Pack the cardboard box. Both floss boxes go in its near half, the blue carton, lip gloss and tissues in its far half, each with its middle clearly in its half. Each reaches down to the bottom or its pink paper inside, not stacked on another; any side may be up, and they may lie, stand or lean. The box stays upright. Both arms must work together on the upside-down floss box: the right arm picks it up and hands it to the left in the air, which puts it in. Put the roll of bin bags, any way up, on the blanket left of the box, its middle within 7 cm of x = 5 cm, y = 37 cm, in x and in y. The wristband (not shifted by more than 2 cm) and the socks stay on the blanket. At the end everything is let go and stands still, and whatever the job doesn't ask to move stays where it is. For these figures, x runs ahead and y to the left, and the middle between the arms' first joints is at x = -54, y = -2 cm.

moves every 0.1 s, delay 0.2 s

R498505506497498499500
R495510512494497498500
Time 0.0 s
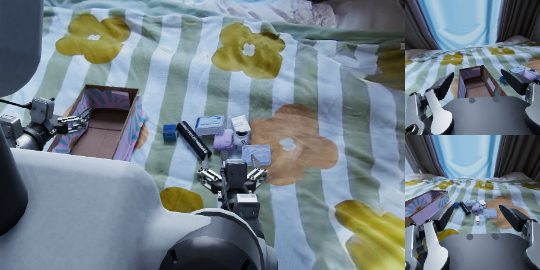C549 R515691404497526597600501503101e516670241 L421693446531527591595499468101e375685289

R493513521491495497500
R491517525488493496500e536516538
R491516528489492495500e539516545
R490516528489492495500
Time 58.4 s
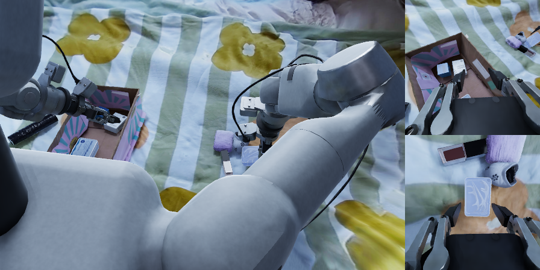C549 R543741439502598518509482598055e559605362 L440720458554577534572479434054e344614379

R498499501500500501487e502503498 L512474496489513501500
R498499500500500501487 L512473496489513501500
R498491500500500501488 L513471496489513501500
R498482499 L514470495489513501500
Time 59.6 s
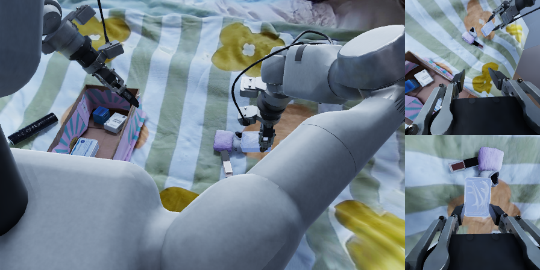C549 R542725439502598518509482598053e564595357 L459692442557581488546456423054e359593389

hold
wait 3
R491498501503497501490
R483497502507494502490
R474496502511491504490
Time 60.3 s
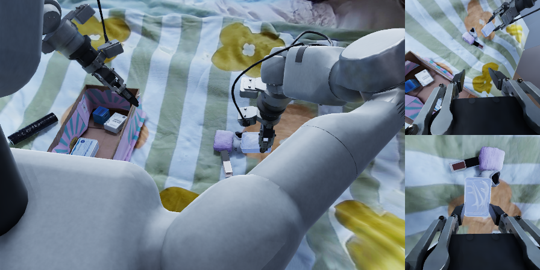C549 R541725439501598520508480598053e565596355 L458692442557581488546456423054e360591389

R468495501513488505490
R465494500513487505490
R464494500513488505490
R464494501513488505490
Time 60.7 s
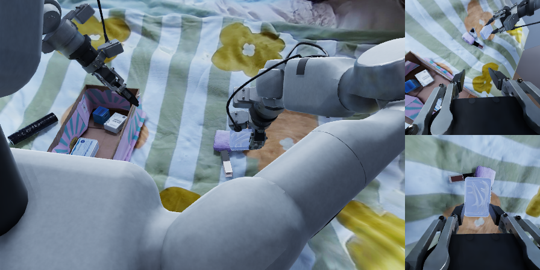C549 R530723440492593536495463593053e569596351 L459692442557581488546456423054e360591389

R465495500513488505490e510512488
R465496499513488505490e509514489
R465496499512488505490
R465496499513487505490
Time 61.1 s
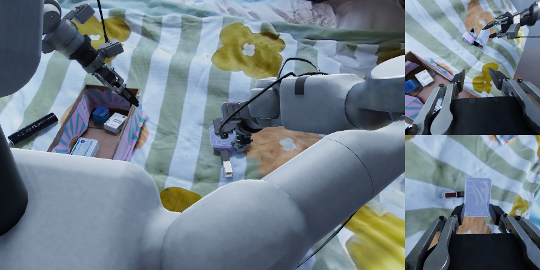C549 R517720442479583552483444581053e573599347 L458692442557581488546456423054e360591389

R467495501513488505490
R468498498512489505490
R467497499513488505490e501517499
R467498499513488504490e499519500
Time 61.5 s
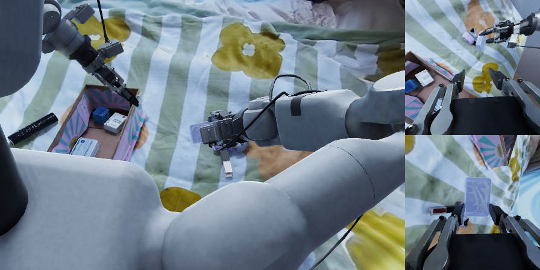C549 R503717444464569562475428565053e574603346 L458692442557581488546456423054e360591389

R468497501513489505490
R468495502513489505490
R468495501512489504490
R481498501506493502490
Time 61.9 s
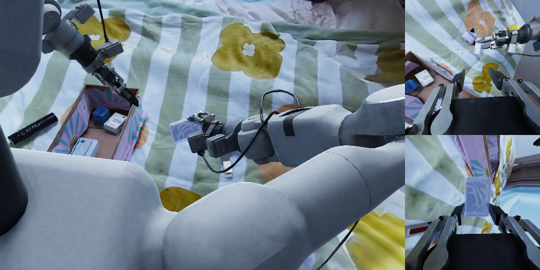C549 R489714444449553567470416544053e573609346 L458692442557581488546456423054e360591389

R485496501504496501490
R484491503505497501490
R481491501504496502490
R485494500502497501490
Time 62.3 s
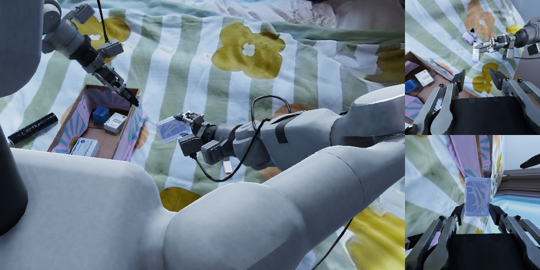C549 R482712445443547567469411535053e571612349 L458692442557581488546456423054e360591389

R484491501e499503500
R480485502501499500490e499502501
R484487500
R494496499
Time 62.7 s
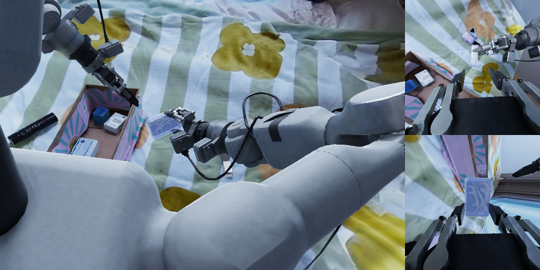C549 R475708446441545567469411532053e570612350 L458692442557581488546456423054e360591389

hold
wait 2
L505507501500501500500
L510514502501502499500
L514521500500503499500
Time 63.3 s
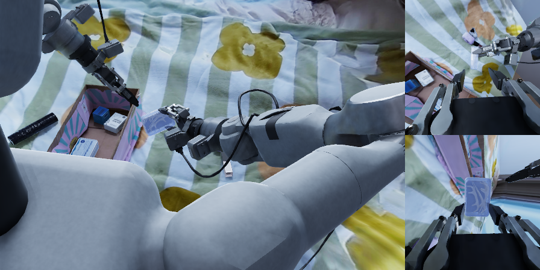C549 R474707446440544567469410532053e570612350 L459692443557581488546457423054e361591389

L513522499e524500510
L512519500500501500500e525495510
L502512500
L502508501
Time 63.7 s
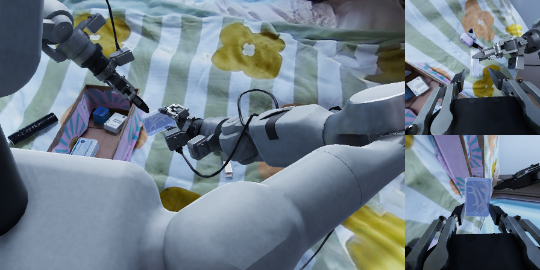C549 R474707446440544567469410532053e570612350 L466700442558580487543456421054e367593392

L505508501
L506510499e516496505
L505509498e517493505
L501508499
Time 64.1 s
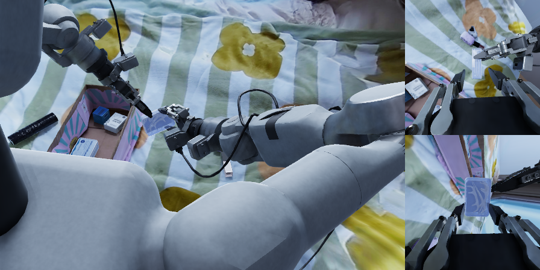C549 R474707446440544567469410532053e570612350 L467702443558580487543456421054e371593394

L502506501
L504506500
L503506499e511497503
L502504499499500500460e512495502
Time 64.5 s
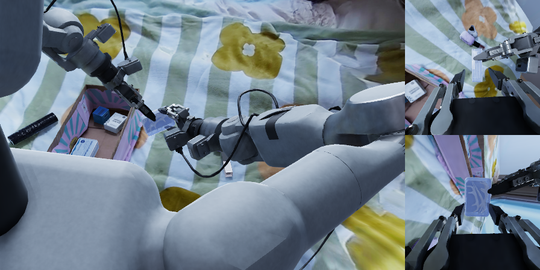C549 R474707446440544567469410532053e570612350 L468705442558581487543457421054e375591395

L499503500500501501460
L499501502500500500469
L500500501500500500488
L500500501500500500488
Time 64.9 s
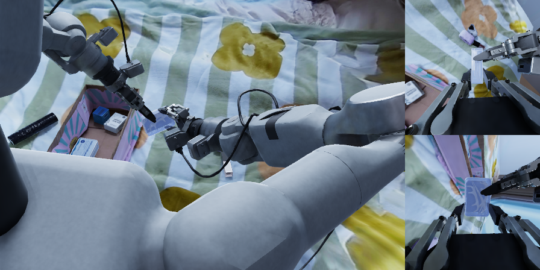C549 R474707446440544567469410532053e570612350 L469706442558581487543456421025e378591395

L500500501500500500488
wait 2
R500500499500500500524
R501500499500500500524
R501500499500500500519 L500500500500500500489
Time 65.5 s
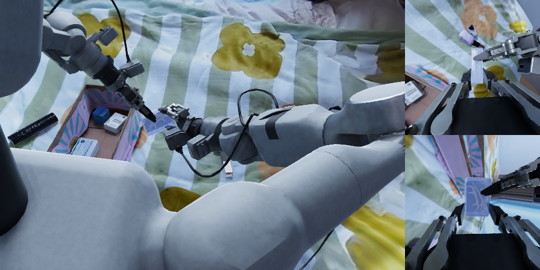C549 R474707446440544567469410532056e570612350 L469706442558581487543456421024e378591395

R501500500500500500506 L500501499500500500489
R507496494 L500501499500500500489
R512493488
R519493483498504504500 Le508493501
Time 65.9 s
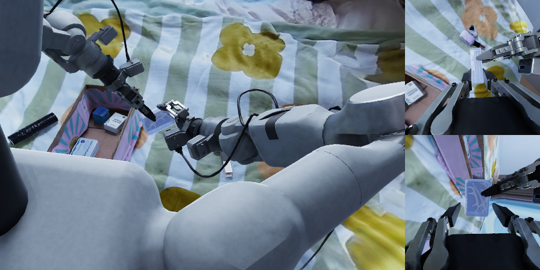C549 R474707445440544567469410531075e571612349 L469706442558581487543456421024e379590396

R521494480495507508500 Le509492501
R520501484493510510500 L493500498501498502490
R515506489492511512500 L489498498502495503490
R512508492492512513500 L484498495502493504490
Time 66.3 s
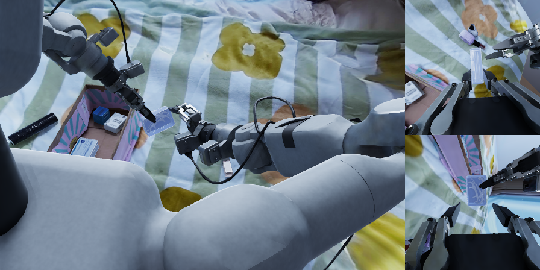C549 R483704439442543570480410539076e576611341 L468707442557581488544457421024e379588395

R513509494492513512500 L482499493502492505490
R512510494491512512500 L479500492502491505490
R513509495491512513500e505514485 L479499490502491505490
R514509496492513513500e505514485 L477499491503490506490e490478490
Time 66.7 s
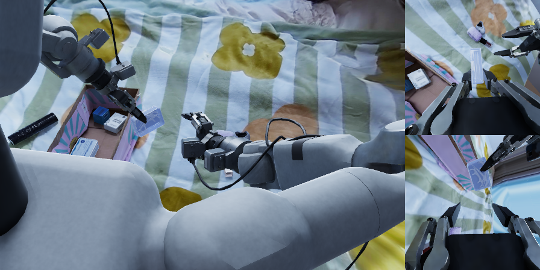C549 R488707436447541574501413549076e579615336 L462707441553585497555463425024e374584393

R513509495492513512500 L477500491503490506490e492478490
R511509494492512512500 L476500490503490507490
R513508495492512513500 L475501491502490506490
R513510494492512513500 L477500490502490506490
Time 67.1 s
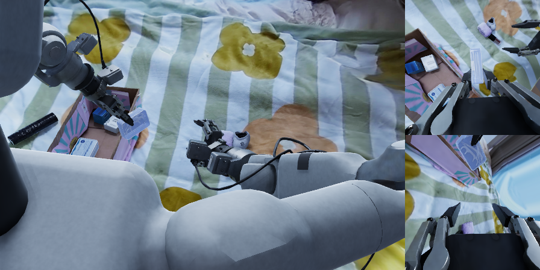C549 R494711435455541579529423557076e580620330 L451707439543590509569474433024e368576389

R514510494492513512500 L475501492503489506490
R513509494492513512500 L476500491503490506490
R512508495492512512500 L475501491502490506490
R513509495492512512500 L476504492502490506490
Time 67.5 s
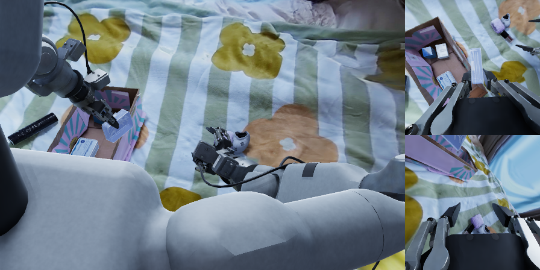C549 R499715433461543581550436558076e581622327 L443707437535592518579482441024e364573386

R514508495492512513500e503508488 L476507492503489506490e492500496
R513509495492513513500e502508487 L479512492502491505490e494505499
R513509495492513512500 L485517491500493503490
R512509495492512512500 L489522494500495503490
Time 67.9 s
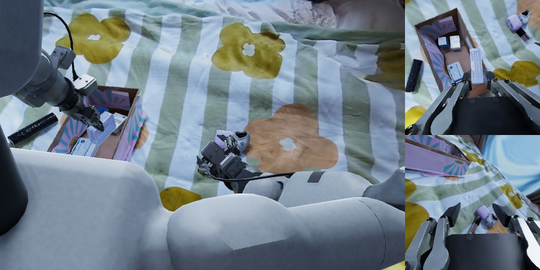C549 R505719431469547583573456553076e582625323 L433708434523593527588492453024e361572384

R514508495492512512500 L490525495500496503490
R514509495492513512500 L493527496
R513509495492513512500 L493527499e502519508
R513508495492512513500 L494528500e501521507
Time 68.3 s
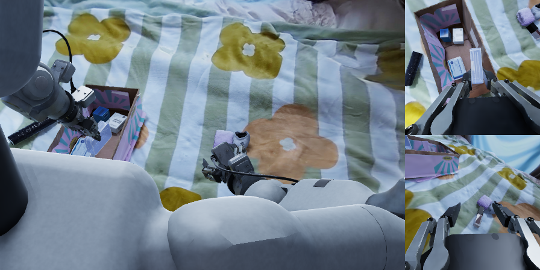C549 R511723429475551582587476542076e583626320 L431717433519594529590495457024e362577386

R513508495492512512500 L496527500
R513508496493512511500 L497525500
R510506496494510510500 L497521499
R509505497495507508500 L497517500
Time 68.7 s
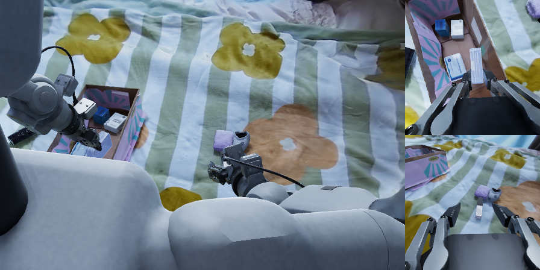C549 R516727427480556580596496527076e583627318 L431726433519594529590495457024e363584389

R505502499498504504500 L497510500
R504501500499503502500 L497509500
R504503499498503502500 L497509500
R504502499498503502500 L497510499
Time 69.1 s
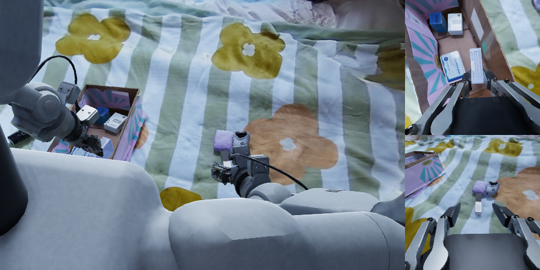C549 R518728426481559579598504520076e583627317 L431731433519594529590495457024e365588390

R504502499498503502500 L497510500
R504502498498503503500e501503494 L497510500e500508501
R503502499499502503500e501503494 L497509500e499507501
R502502499 L496506500500499500517
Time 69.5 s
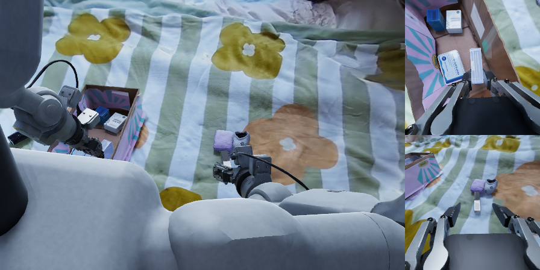C549 R519728426482560578598508516076e583627316 L431734433519594529590495456024e365590391

R502501500 L496504501500499500517
L496503500500499500514
L497503500
L497503499
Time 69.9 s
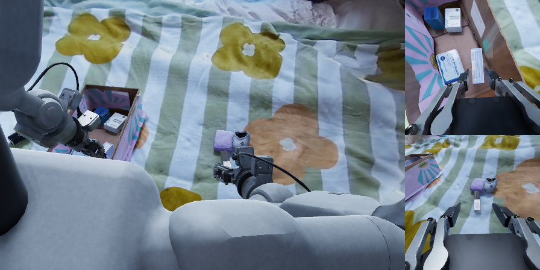C549 R519729425482560578598510516076e584628315 L431735433519594529590495457039e365592391

L497503499
L497502499
hold
hold
